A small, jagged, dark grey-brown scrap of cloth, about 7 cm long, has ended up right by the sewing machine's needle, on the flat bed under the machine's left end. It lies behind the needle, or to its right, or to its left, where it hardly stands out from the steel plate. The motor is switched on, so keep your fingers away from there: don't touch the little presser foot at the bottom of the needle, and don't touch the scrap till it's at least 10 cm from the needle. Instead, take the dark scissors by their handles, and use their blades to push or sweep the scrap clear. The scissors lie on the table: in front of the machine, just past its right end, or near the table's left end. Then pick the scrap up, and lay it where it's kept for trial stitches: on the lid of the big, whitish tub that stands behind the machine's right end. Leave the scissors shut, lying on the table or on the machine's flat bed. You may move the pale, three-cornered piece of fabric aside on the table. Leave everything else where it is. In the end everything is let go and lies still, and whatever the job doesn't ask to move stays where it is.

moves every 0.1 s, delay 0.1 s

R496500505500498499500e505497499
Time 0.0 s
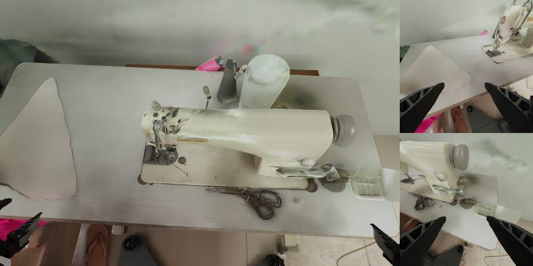C560 R605661288474557578595500532083e572640182 L399663296532558575592500461083e426640186

R483500518501492497500e519489497
R463504530501484497500e536479495
R441513532500479498500e548469497
R426525523497478501500e552462500
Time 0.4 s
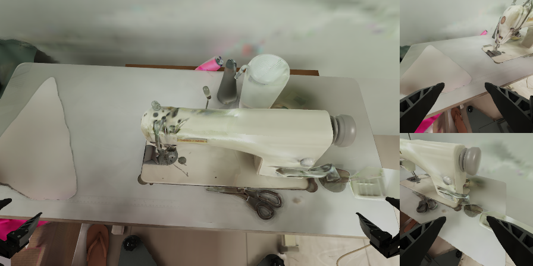C560 R593662299463556574588495548083e583633182 L399663296532558575592500461083e426640186

R418535506493480505500e551459506
R424539490491484507500e545461511
R439536481490488507500e534468513
R462526482492493505500e521480510
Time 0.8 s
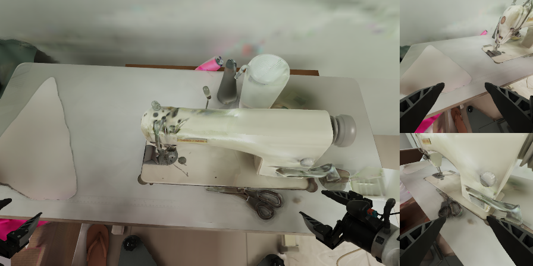C560 R564675299443559558575507566083e599620185 L399663296532558575592500461083e426640186

R484512490496497502500e508492504
R496503496
hold
hold
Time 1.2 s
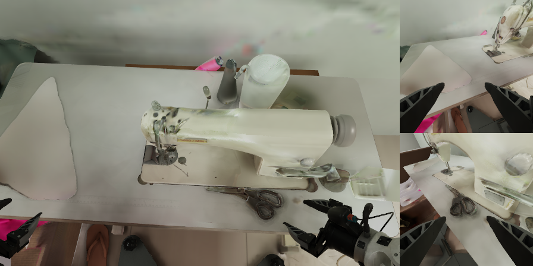C560 R560678296441560554573511567083e604616188 L399663296532558575592500461083e426640186

hold
R495500502501499500500e503499504
R485500508503496500500e512496514
R473501514504493500500e522491528
R468504515504492499500e528485539
R470509510504492497500e529478544
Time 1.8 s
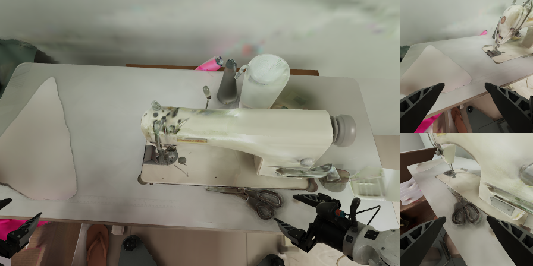C560 R551679301437557553568507573083e610612197 L399663296532558575592500461083e426640186

R478513505503493496500e525474545
R489515500501496496500e520473541
R498514499500498495500e514475533
R502510498499499496500e508484521
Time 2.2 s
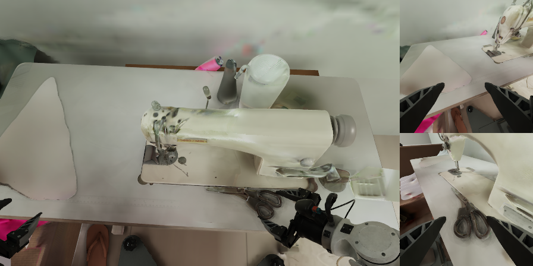C560 R545684302437559551563501577083e618603211 L399663296532558575592500461083e426640186

R502504499e503493508
hold
hold
hold
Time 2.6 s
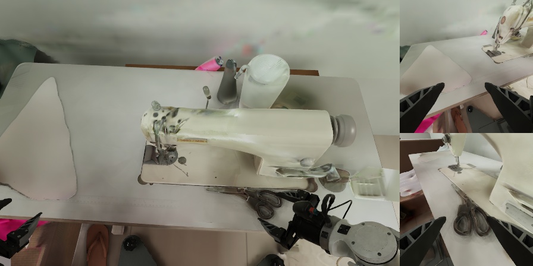C560 R545684302438560550563500578083e619600215 L399663296532558575592500461083e426640186

hold
R501501502500500500475
R502502503500499500475
R502502504500499500485
R503502504
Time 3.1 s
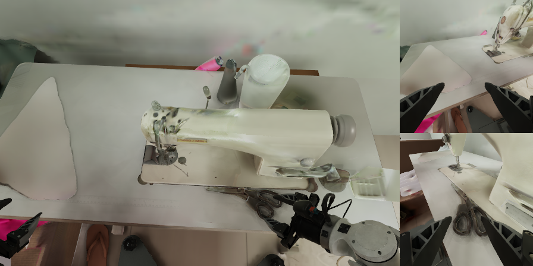C560 R546685303438560550562500578059e619601215 L399663296532558575592500461083e426640186

R502502503
R502502503500500500480
R501503503500499500480
R502503503500499500488
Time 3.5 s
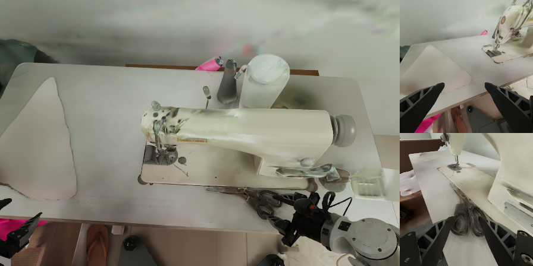C560 R546686303437560549562500579041e619603215 L399663296532558575592500461083e426640186

R502502504
R501502503
R500502502500500500494
R500503502500500500494
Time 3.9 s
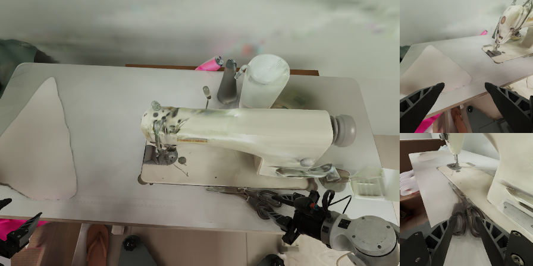C560 R547687304437560549562500579037e618605215 L399663296532558575592500461083e426640186

R500503502
R500503502
R499503501
R499504501
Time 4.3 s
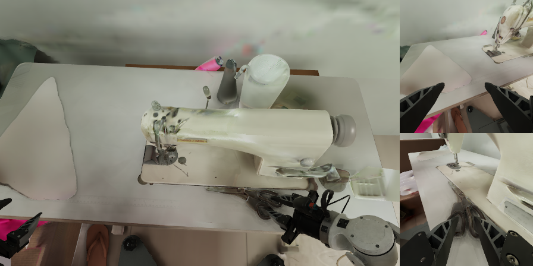C560 R547688305437560549562500579034e617607214 L399663296532558575592500461083e426640186

R499504501
R499502502
R499502502
R499503501
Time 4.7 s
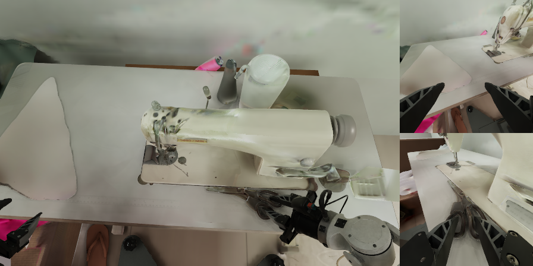C560 R546689305437560549562500579034e617609214 L399663296532558575592500461083e426640186

R499504501
R500504501
R500503501
R500503500
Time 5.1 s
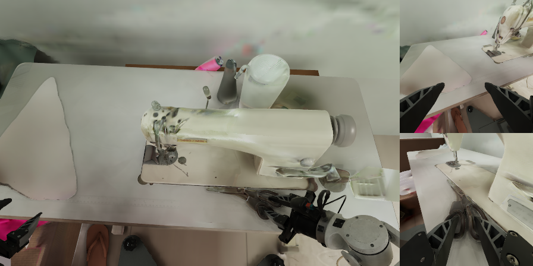C560 R546691306437560549562500579034e616611214 L399663296532558575592500461083e426640186

R500504499
R500505499
R500505499
R500500500
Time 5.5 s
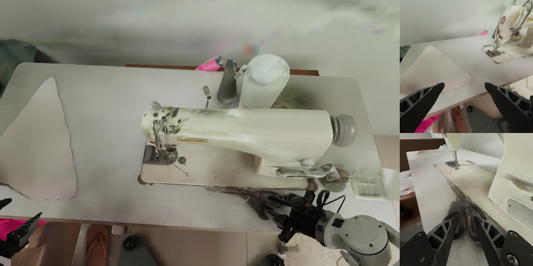C560 R546691306437559550562500579034e616612214 L399663296532558575592500461083e426640186

R500500500500500500500
hold
hold
hold
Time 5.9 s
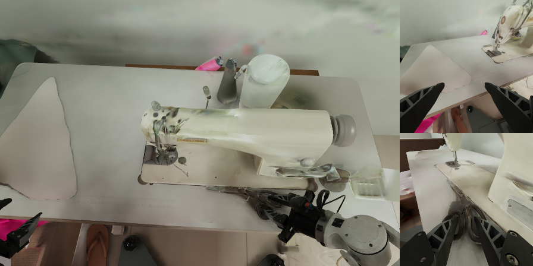C560 R546691306437560550562500579034e616612214 L399663296532558575592500461083e426640186

hold
R500500500
R500499500499499499500
R500499500499499499466
R500499500500500500466
R500500500500500500476
R500500500500500500476
